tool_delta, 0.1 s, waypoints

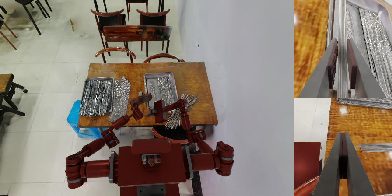R 2 1187 520, -73 68 1, -4 -5 100, 0. L -13 1164 707, 26 64 72, 90 -44 7, 11. Camera 1287, 0 87 50, 100 0 0

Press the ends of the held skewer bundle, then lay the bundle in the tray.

R501505500499500500500 L500500500501500500489
